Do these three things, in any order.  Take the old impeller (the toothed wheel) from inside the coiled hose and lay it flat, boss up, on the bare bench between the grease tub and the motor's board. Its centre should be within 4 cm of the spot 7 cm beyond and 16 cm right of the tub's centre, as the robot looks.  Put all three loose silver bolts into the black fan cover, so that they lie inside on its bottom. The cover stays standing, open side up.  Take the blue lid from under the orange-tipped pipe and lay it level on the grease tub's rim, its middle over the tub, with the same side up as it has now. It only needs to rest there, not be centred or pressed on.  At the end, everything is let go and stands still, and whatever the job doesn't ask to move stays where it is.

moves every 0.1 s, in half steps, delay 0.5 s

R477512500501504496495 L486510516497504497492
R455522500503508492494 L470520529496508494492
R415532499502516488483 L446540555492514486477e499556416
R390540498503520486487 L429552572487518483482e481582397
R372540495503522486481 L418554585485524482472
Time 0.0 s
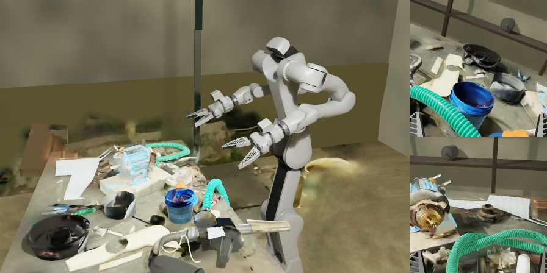C520 R479661744412535467464497593120e635625780 L522659620413534465453467582119e672622692

R365542495506524485488 L416554584485522482482
R367542498504526484480 L413558574485520482474
R368542500502526484487 L412564566484520481484
R389548519500532483483 L414578543484518481478
R409550539498538482490 L417588529485514482488
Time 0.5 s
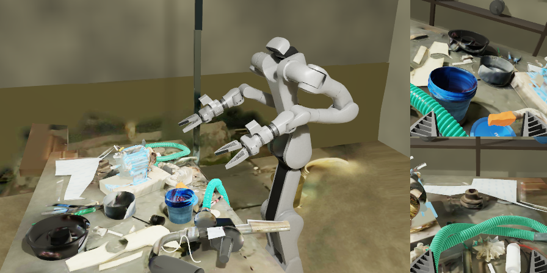C520 R460673746414548481477497597092e613647770 L509670636414542472460477589079e666634679

R442552558494542481488 L427592507487510484487
R466548564492542482494 L436590495488506487494
R487546570491542484492e441466435 L451576488491504490492
R496544573492542486500e447468448 L459558491492504493500
R501538573493540489494 L470536493495502496500
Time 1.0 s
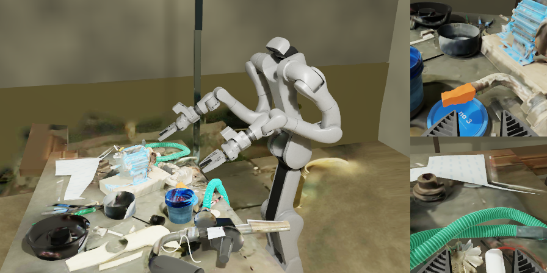C520 R432688752421562505504496600059e575659747 L489691652419555481473494596037e644655666

R499536566491538490500 L481520495
R499528555493532491500 L491506497
R497520548496526492500 L494500498
R496512528497516497500 L497498497
R496508518496510499500 L497498497
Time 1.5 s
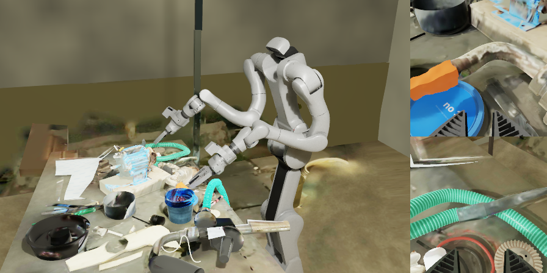C520 R431702774440574530543498590045e557652731 L478710652423561480477503597026e629661661

R497504508
hold
hold
hold
hold
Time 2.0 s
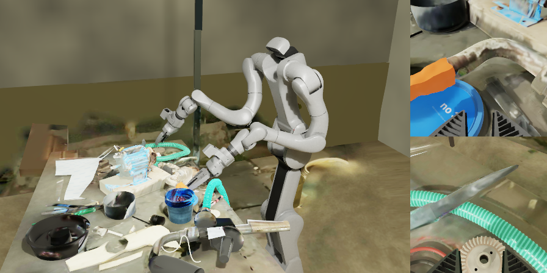C520 R431706784449577537557498582044e549649728 L477711652423561480477503597026e627661661

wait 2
R493520506499500497500 L484510496498500499500
R487542512496500494500 L469518493
R486538510 L463520491
R490524503 L464520493
R496512500 L476518495
R499506502 L485512499
Re501508513 L494506500
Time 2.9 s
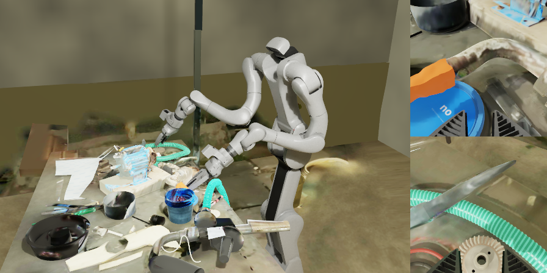C520 R430712785451580536558498581044e547649729 L473713651423561479477504597026e624662660

Re501508513 L497502503
R502502505503500499460 L499502504500502500474
R500500500503498499460 L499502504500502500474
R501500498500498500478 L501500503500500500493
R501500498500500500483 L501500503502500501494
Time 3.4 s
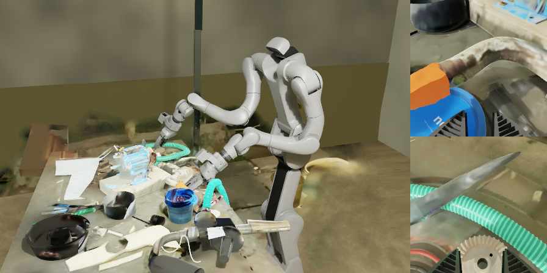C520 R429714785451580536558500581044e545650731 L469716649423560479477505597026e620663659

R501500498500500500483 L501500503502500501494
R500500500500500500483 L500500504500500500494
R500476496 L518488504
R499452491 L533474508
R496450488 L538478508
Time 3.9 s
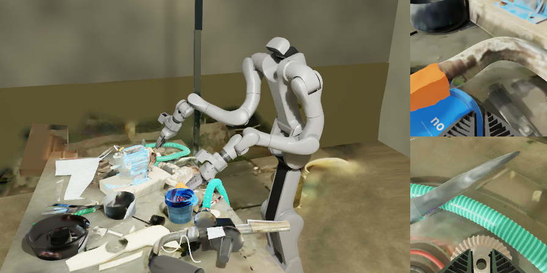C520 R429714785451580536558499581018e545650732 L469716649423560479477505597007e620663659

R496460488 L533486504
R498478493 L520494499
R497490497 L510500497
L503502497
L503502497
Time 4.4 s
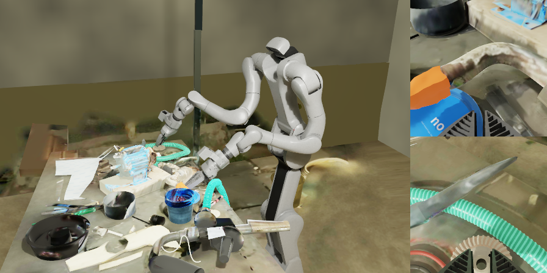C520 R429708784452580536558498581018e544649730 L473712651422560480477504597007e623662660

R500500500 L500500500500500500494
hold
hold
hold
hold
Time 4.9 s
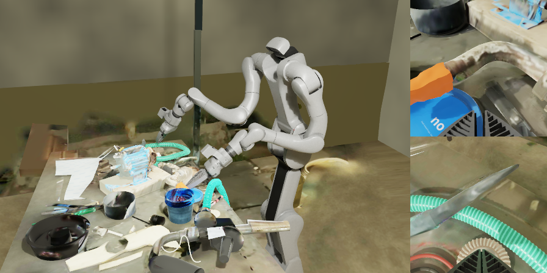C520 R429705784451580536558499581000e543648729 L475711651422560479477504597007e625662660

hold
R497506503500500500540
R495512507500500500540
R492520510500500500528
R491526512500500500505
R498532510
R502532507
R502528505
R500522504
R501512503
R499506502
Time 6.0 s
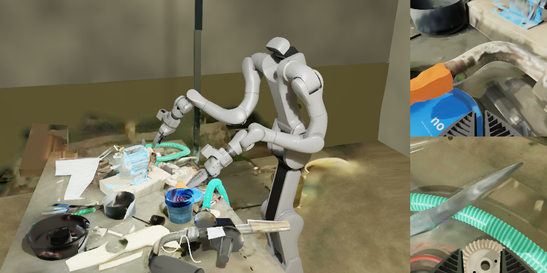C520 R427710784451580536557498582039e542649731 L475711651422560479477504597007e625662660

R499502502500502500461
R498500499500500500461
R497500501499500502482
R497500501499500502484
R499500502500500500484
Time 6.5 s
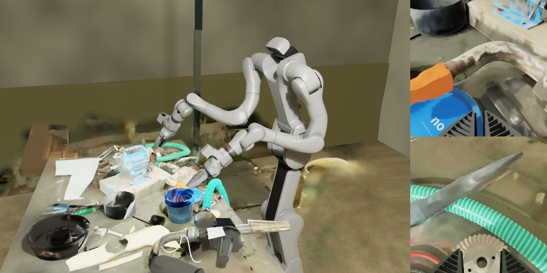C520 R428714785452580536558498582029e544650732 L475711651422560479477504597007e625662660

R500500500500500500484
R500476496
R500452489
R496450488
R496462488
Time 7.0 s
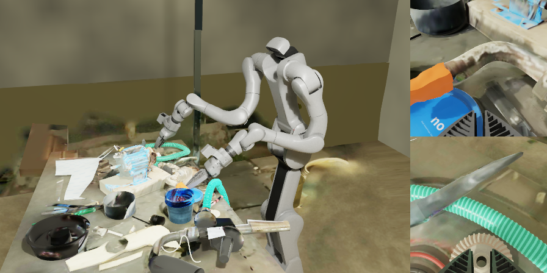C520 R427714785452580536558498582018e543649732 L475711651422560479477504597007e625662660

R498480493
R499492497
hold
hold
R500486494500494504490 L513498517500502500494
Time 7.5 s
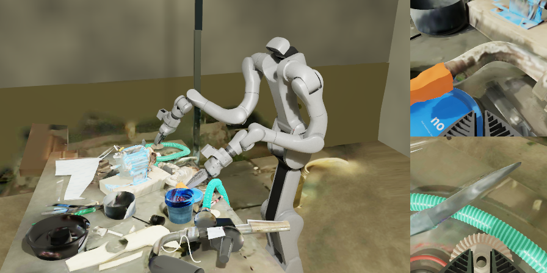C520 R427707784452580536558498582018e542648730 L475711651422560479477504597007e625662660

R499476485503486510490 L525496537500506500494
R502462471507474515490 L536496552500508500494
R506454466508468518490 L540494553500508500494
R509452463509464521490 L543488552500508500494
R510450461511462521490 L540480547498508499494
R519456449510460519490 L529462526
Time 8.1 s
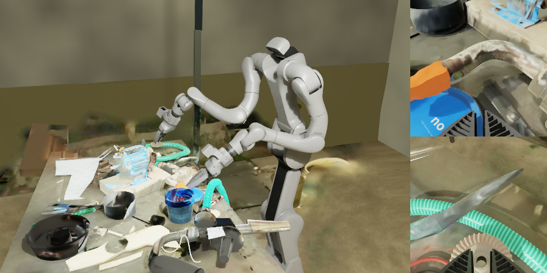C520 R426701780445576533552500585018e547651733 L478711657422560482480504598007e629661661

R525458437506460517490e574536606 L519450507
R536470413503458514490e573526604 L510438491
R546478404504458512490 L505434487502502501494
R554492388498460506490 L492430465503504503494
R560500384497462503490 L481432446504504506494
